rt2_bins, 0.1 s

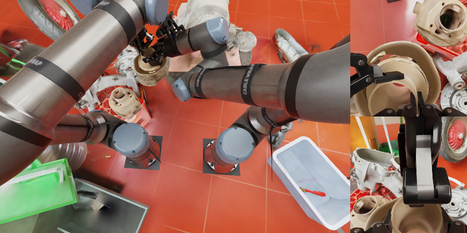R 347 160 264, 19 84 -50, 98 -22 0, 62. L 353 184 272, -1 1 -100, 22 98 1, 6. Camera -144 -6 737, 41 6 -91, 7 -100 -4

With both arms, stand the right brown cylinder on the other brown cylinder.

0 117 143 129 128 128 131 193 117 144 129 128 128 131 254
